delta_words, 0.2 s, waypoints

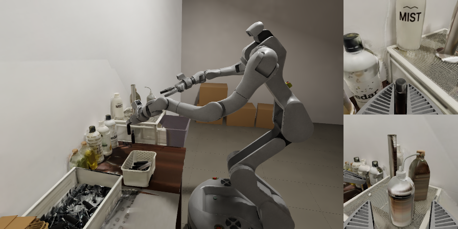R -62 415 1596, -88 34 -33, -34 1 94, 99. L -285 538 1306, -57 53 63, 74 0 67, 18. Camera 708, 0 34 94, 100 0 0

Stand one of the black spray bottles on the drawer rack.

R right 0 open 1 L left 5 up 33 near 4 tipaway 0 close 5
